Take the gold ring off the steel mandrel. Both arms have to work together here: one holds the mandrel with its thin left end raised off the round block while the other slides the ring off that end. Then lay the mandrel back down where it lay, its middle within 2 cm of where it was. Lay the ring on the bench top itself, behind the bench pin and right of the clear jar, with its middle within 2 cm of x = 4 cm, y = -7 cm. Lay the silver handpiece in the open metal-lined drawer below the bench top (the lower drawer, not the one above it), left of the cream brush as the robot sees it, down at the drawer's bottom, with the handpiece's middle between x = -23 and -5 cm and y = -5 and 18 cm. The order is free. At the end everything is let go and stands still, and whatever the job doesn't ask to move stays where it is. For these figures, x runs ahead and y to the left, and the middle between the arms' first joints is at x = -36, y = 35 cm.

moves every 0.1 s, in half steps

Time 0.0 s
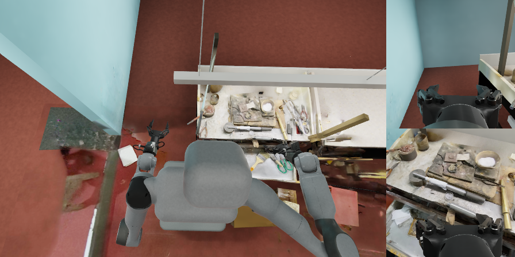C572 R613794325479582553593499537090e625703199 L448790361516527595599501483089e424771202

R501506504497490497495
R504512509494480493495
R509524521491462488486
R510534527488448484488e557466602
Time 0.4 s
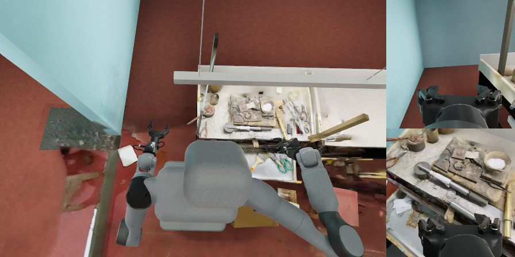C572 R614797326476585547586497551083e629701204 L448790361516527595599501483089e424771202

R512542534483436479477e561476630
R512552534480426476483
R509550543481424478474
R510550545481426478482
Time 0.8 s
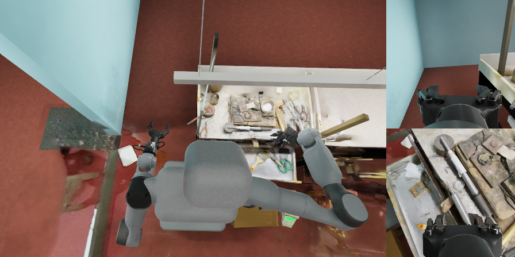C572 R618806332473594519544494590052e640701232 L448790361516527595599501483089e424771202

R505542544486436481479
R502536538488444484487
R500526527492462490488
R498518519494476493494
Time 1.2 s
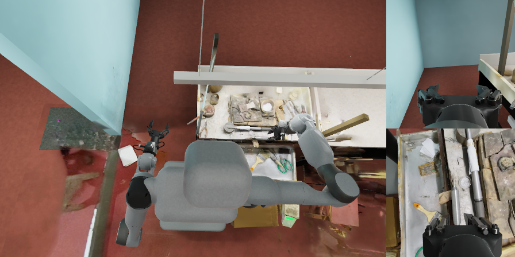C572 R620812338479598504511499599034e642706250 L448790361516527595599501483089e424771202

R500510508497488497500
R499504504
hold
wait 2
R496516499
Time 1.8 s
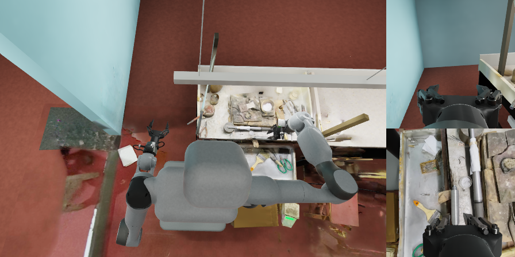C572 R620814339480598502507499600032e642707253 L448790361516527595599501483089e424771202

R494532499
R489550498
R487560497
R487548495
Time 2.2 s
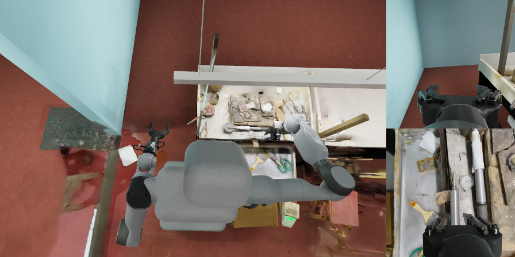C572 R618821339481598503507499600032e642708256 L448790361516527595599501483089e424771202

R490532494
R496514499
R498506500
hold
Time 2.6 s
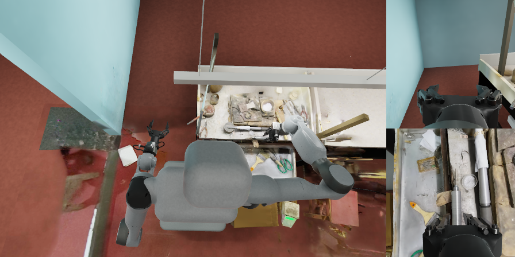C572 R618825339481598502507499600032e642709257 L448790361516527595599501483089e424771202

hold
hold
hold
R498500500500500500468
R498500498500500500468
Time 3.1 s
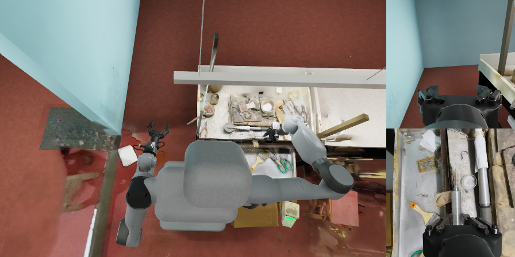C572 R617825339480598502507499600022e642709257 L448790361516527595599501483089e424771202

R500500498500500500479
R500500500500500500479
R500500500500500500479
R500486498
R499470496
R491452479
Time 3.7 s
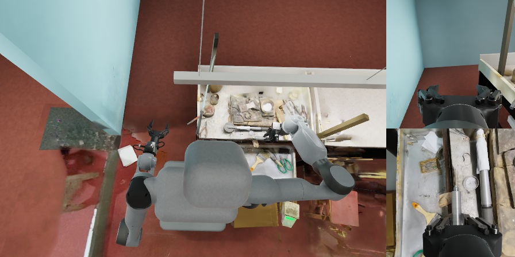C572 R617822337480598501507500600022e642708255 L448790361516527595599501483089e424771202

R485442467504498499490
R466466430504494499490
R453490404506494499490
R442512386504494499490
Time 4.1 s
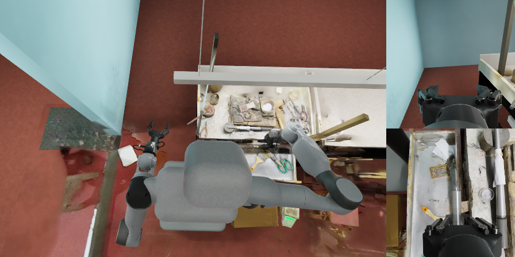C572 R609818324481598504503496600022e642703242 L448790361516527595599501483089e424771202

R440522382504494499490
R434542396504492499490
R430560405502494500490
R426578424500494500490
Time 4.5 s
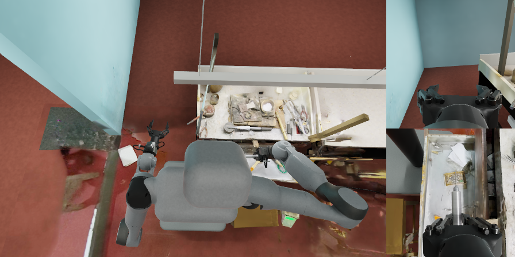C572 R598825308481598507499492600022e640698234 L448790361516527595599501483089e424771202

R422590435500494502490
R420598452500492502490
R421604456498492500490
R425608465498492502490
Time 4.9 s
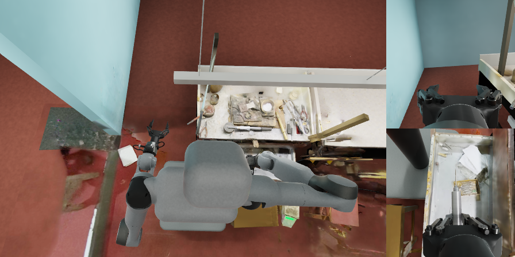C572 R582847299481598509496490599022e642705249 L448790361516527595599501483089e424771202

R425610465498494502490
R447610471
R460608478497494503490
R481590488
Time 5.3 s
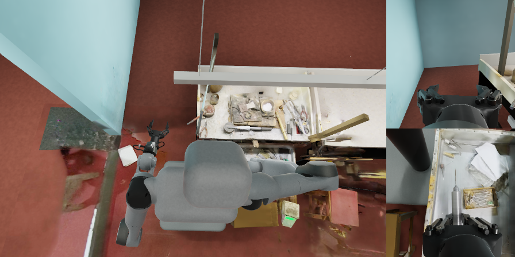C572 R574865295480598509495490599022e640718266 L448790361516527595599501483089e424771202

R490572494
R495548495
R497532497
R498516498
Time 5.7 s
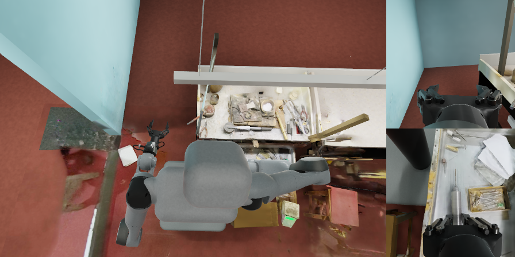C572 R573876294480598508494491599022e637726272 L448790361516527595599501483089e424771202

R498506500
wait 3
R498502500
R498504500
R500506500
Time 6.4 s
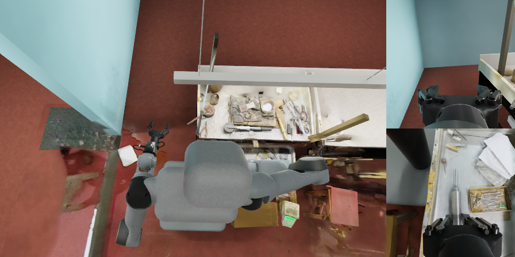C572 R573877294480598508493491599022e636727273 L448790361516527595599501483089e424771202

R500506500
R500504500
R500504500
R500504500
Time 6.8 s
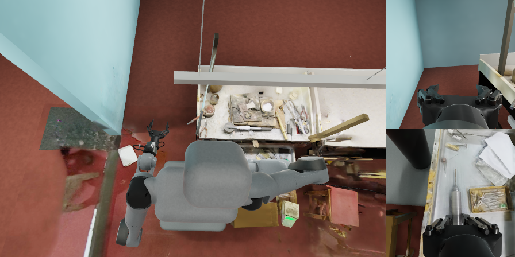C572 R573878294480598508493491599022e636727273 L448790361516527595599501483089e424771202

R500506500
R500500500
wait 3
R500500500500500500514
R500500500500500500511
R500500500500500500509
hold
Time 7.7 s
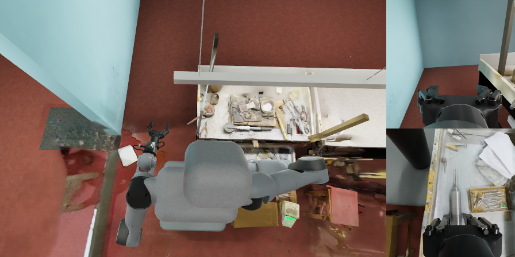C572 R573878294480598508494491599031e636727273 L448790361516527595599501483089e424771202

hold
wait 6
R500484500 L510498498496502493500
R500468502 L521498495490506484500
R504436509 L538492494485512470493e479504517
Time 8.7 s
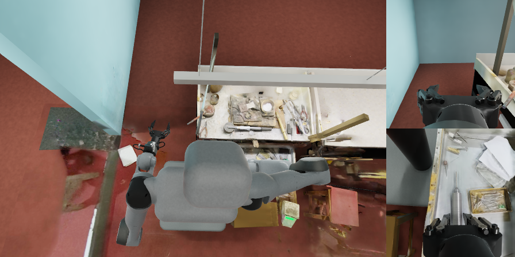C572 R572874293480598507493492599031e637724271 L452791360522530593598491480089e424772203

R507414513 L550488493481514461493e473508524
R520390526 L563486490475518452489
R532378534 L576482490469522443492
R545372546 L576482492469522441488e488526550
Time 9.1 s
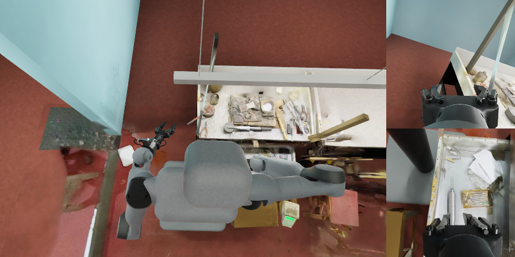C572 R576853296479598505492493599031e641711258 L467789357547535581582450473077e421775210

R547372547 L576484492469520441492e432504556
R552374550506504499500 L587496485467522442487
R552374550506504499500 L598500481467524442491
R556382561504504499500 L608504481467522444487e465508557
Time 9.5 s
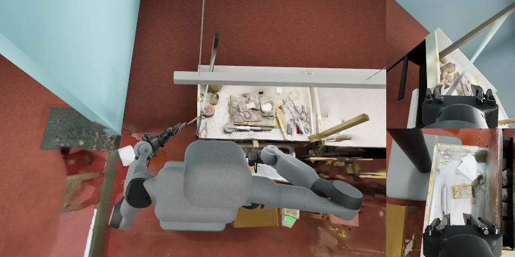C572 R584829303479598505493493600031e641701240 L487786353573524564547414479063e412777220

R559390575502504500500 L615510481470520447491e487516554
R566410596500506500500 L620516480477518458488
R566424608498508502500 L622518480480514465492
R567440621497508505500 L624516479487510476491e532526534
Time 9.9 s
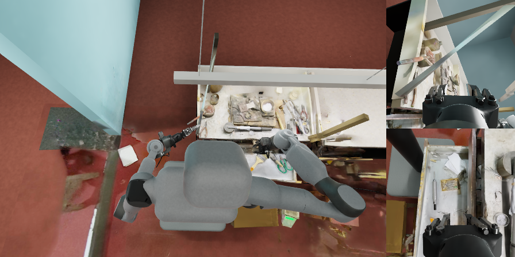C572 R595814316478598503496496600031e641702237 L508789350584512553521403489051e415781228

R564450623497508505500 L622520480490506484494e520520537
R555470629497506503500 L620524476494506489492
R543486632497504503500 L620524476494506491494
R525506615 L601518482496504493494e528518533
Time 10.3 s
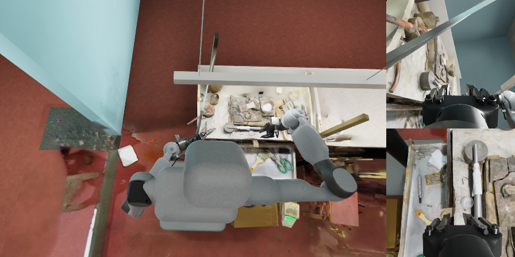C572 R607808339476597500501500600031e642707255 L532793346587507549511401493042e422785233

R511518600 L585514488497502495500e511512541
R502520565 L557514490
R501514543 L539510492497502497500
R500508518 L516504499e492500520
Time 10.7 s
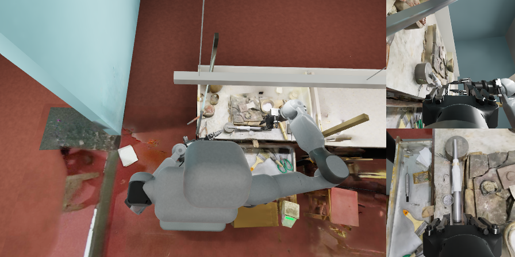C572 R609811354475597501501500600031e640711268 L545795344587505549508400495039e425787238

R499502504 L506502501e483498518
hold
hold
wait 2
R496516499
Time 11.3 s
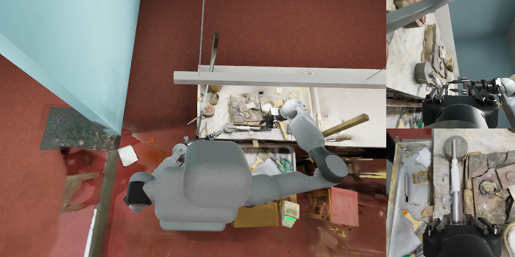C572 R608812355475597500501500600031e640711269 L546795344587504548508400495039e423787240

R492532500
R487550499500498500500
R485558499
R487548497
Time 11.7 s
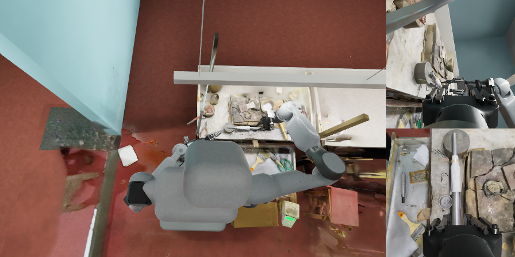C572 R606821355475597501500499600031e639713271 L546795344587504548508400495039e423787240

R491532496
R496516501
R498506500
hold
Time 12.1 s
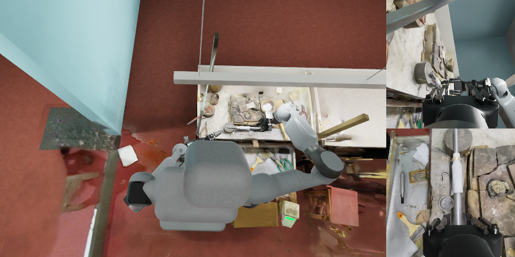C572 R606824354475597500500500600031e639713272 L546795344587504548508400495039e423787240

hold
hold
R498500502500498500469
R500500502500498500469
R500500500500500500479
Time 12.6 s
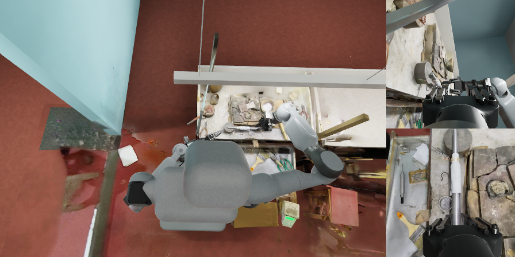C572 R605823355475597500500500600023e639713273 L546795344587504548508400495039e423787240

R500500500500500500479
R500500500500500500479
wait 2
R500488500
R500474500
R496454501 L510502506e491500523
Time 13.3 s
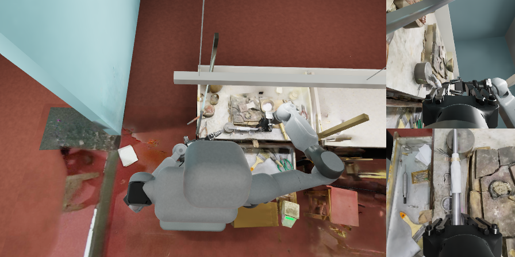C572 R605823353475597499499501600023e639713272 L546795344587504548508400495039e423787240

R491438506504504499490 L519504514e495504536
R478432503504508499490 L531508520
R469434497503510497490 L536510523
R462438494504510499490 L538508524
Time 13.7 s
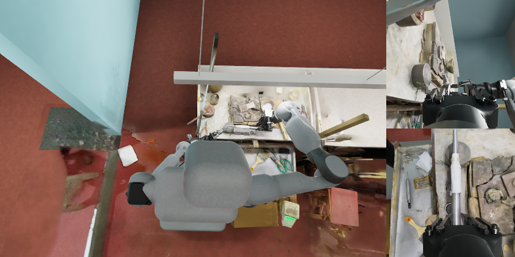C572 R601811351477597500506501600023e640711268 L552797348587504548507400495039e425789248

R460442494504510499490 L536510525e519508541
R471456496502508500490 L531508522e511504541
R478468501 L526506515
R491480504 L514504507
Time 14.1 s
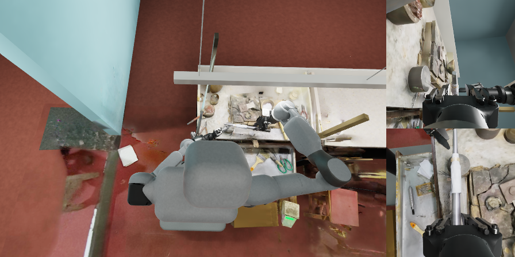C572 R596805349478598501510501599023e641710265 L557798352587504548508400495039e428790253

R497486507 L507500503
R499490506 L502500500
R499490506
R499492506
R500492508
R500490508
R499490506
R499492506
R500492508
R500492508
R499492506 L513500503
R499492506 L524502509
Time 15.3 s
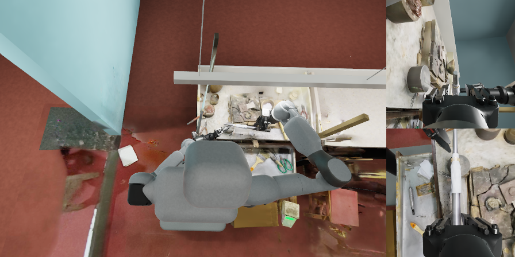C572 R595805349478597501510501599023e641709265 L559798352587504548508400495039e430790255

R499492506 L537504512
R499492506 L541506518500502500500e516500546
R499492506 L532504514e504498546
R499492506 L519504512
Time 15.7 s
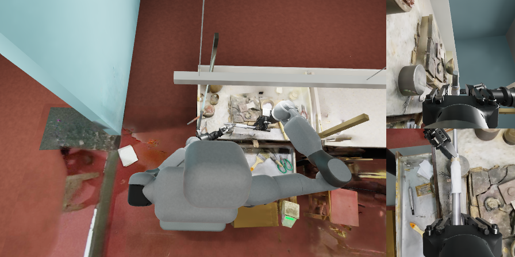C572 R595804350478597502510500599023e641709265 L566798355588504548507400495039e433790261

R499494504 L507504505
L505500503
hold
hold
hold
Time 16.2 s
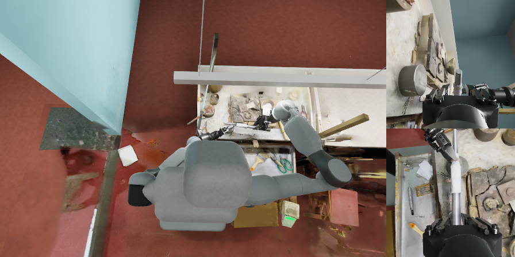C572 R595804350478597502510500599023e641709265 L567799355588504548508400495039e434790262

L498500500500500500461
L498500500500500500461
L498500500500500500473
L500500500500500500480
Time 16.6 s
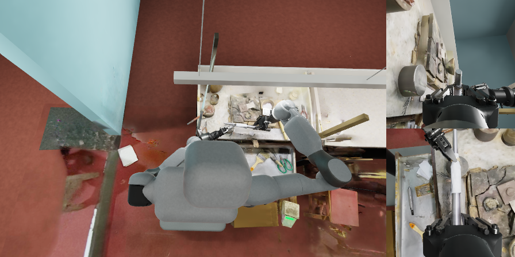C572 R595803350478597502510500599023e641709265 L567799355588504548507400495020e434790262

L500500500500500500480
L498500500500500500480
L484498501
L470498504
L454498506
L450496505e450488505
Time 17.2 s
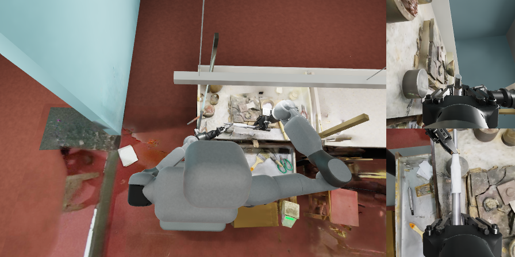C572 R595803350477597502510500599023e641709265 L561798356588504548507400496020e429789261

L446496506e448486505
L448494505
L448494505
L446496506
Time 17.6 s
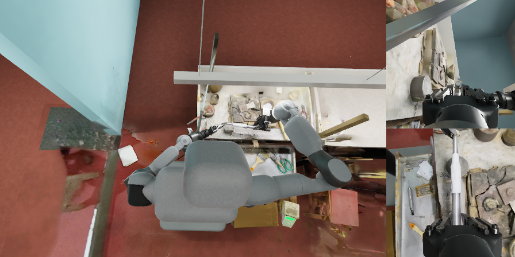C572 R595803350477597502510500599023e641709265 L550797358588504548507400495020e420787261

L456498503
L466496503
L484498499
L492500500
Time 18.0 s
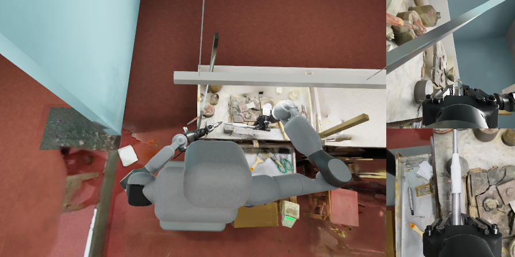C572 R595803350477597502510500599023e641709265 L545797359588504548507400495020e416785261

hold
hold
hold
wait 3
R504506501 L500504500504502509490
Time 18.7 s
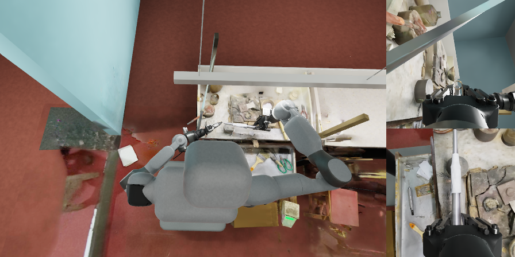C572 R595803350477597502510500599023e641709265 L545797358588505547509401495020e416785261

R509510504 L500510500506504519490
R518518506500496500490 L500514500513510532490
R520526506500492500490 L500518500518514543490
R526534509498492502490 L499520504522516557490
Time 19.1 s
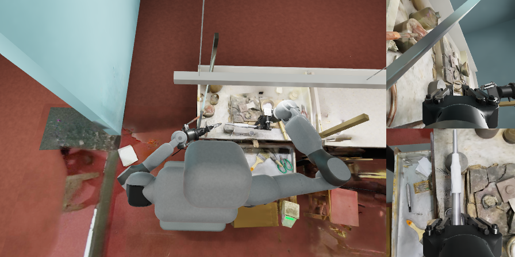C572 R599807352477597502506499600023e641710266 L544803358587526542535407485020e413783268

R531538510498492502490 L500522502526520564490
R533540509498494502490 L500520502529520565490
R528540506498492500490 L501524504529520565490
R519542504 L506522501527522566490e522464610
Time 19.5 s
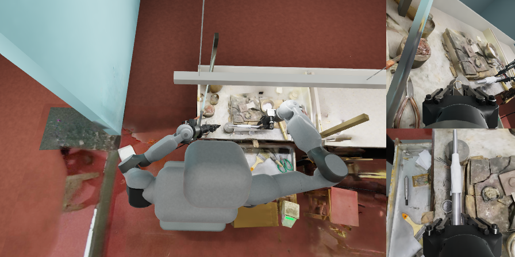C572 R605814354476597501501500600023e640711269 L542810358571558539570439463020e415779284

R511540504500498500490 L506522501527522566490e534458618
R504538499 L503524503529522565490
R501536496 L506528499526520562490
R499530494 L504538501522516555490
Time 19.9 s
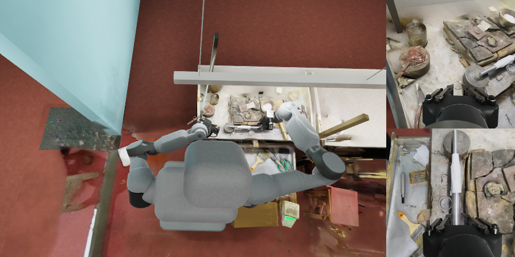C572 R606820355476597501500499600023e639712271 L542815359545578543582483445020e423772303

R499522494 L505546503518516547490e550442589
R499516496 L499550504510508527490e523454560
R498514498 L500544508506502507490
R498512498 L495534505
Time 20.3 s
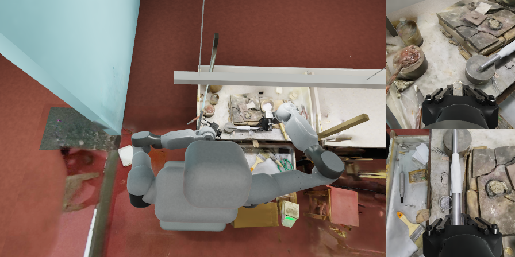C572 R606823355476597501500499600023e639713272 L542824359535581546580499440020e429765313

R497510497 L495522503e497474523
R499506496 L498510502e499474525
R499504496 L495502507
R499504496 L499500504
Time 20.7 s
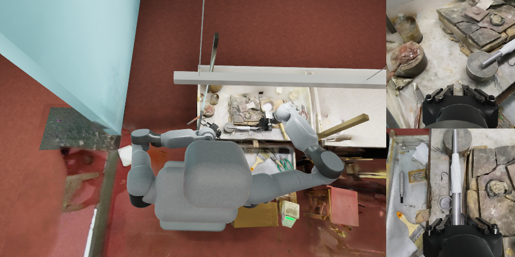C572 R606823355476597501500499600023e639713272 L542826359535582546580499440020e428762316

R499504496
R499504496
R500504498
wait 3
R500502498498498500514 L500500500500500500514
R500500498498498500512 L500500500500500500513
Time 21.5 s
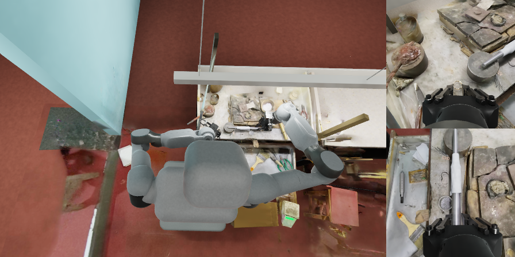C572 R606824355475597500499500600027e639713273 L542826359535582546580499441025e428762316

R500500498500500500510 L500500500500500500511
hold
hold
hold
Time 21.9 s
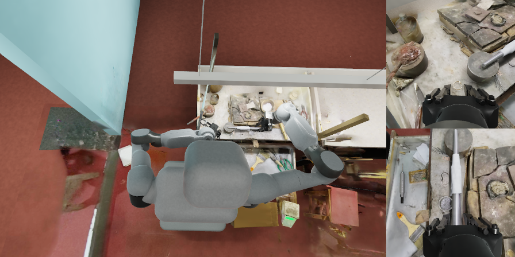C572 R605823355475597500499499600033e639713272 L542826359535582546580499441031e428761316

hold
R504486499 L500484498
R508470500 L497470497
R515442503 L488444490e484460528
R519422504 L473428487e471446535
